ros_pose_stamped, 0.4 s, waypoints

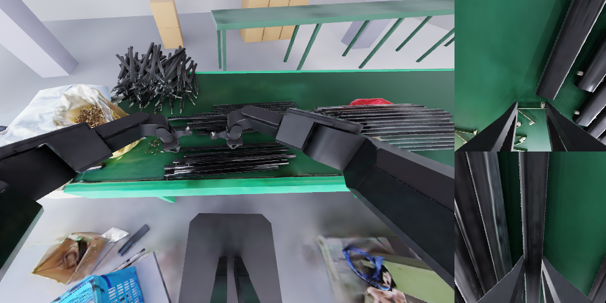R 570 0 16, 0 1 -100, 100 9 0, 19. L 550 285 16, 1 -1 -100, -92 -39 0, 34. Base. Camera 218 26 554, 51 0 -86, 1 -100 0
right_pose: {position: {x: 0.5697, y: -0.0001, z: 0.0157}, orientation: {x: -0.675, y: -0.738, z: -0.004, w: 0.004}}
right_gripper: {position: 0.0192}
left_pose: {position: {x: 0.5499, y: 0.2853, z: 0.0160}, orientation: {x: 0.835, y: -0.550, z: 0.005, w: 0.001}}
left_gripper: {position: 0.0342}
base: {forward: 0.0000, left: 0.0000, turn_left: 0.000}

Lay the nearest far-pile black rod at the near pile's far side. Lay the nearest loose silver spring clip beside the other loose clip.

right_pose: {position: {x: 0.5692, y: 0.0010, z: 0.0158}, orientation: {x: -0.674, y: -0.738, z: -0.004, w: 0.005}}
right_gripper: {position: 0.0342}
left_pose: {position: {x: 0.5498, y: 0.2854, z: 0.0158}, orientation: {x: 0.835, y: -0.550, z: 0.005, w: 0.001}}
left_gripper: {position: 0.0492}
base: {forward: -0.0001, left: -0.0001, turn_left: 0.000}
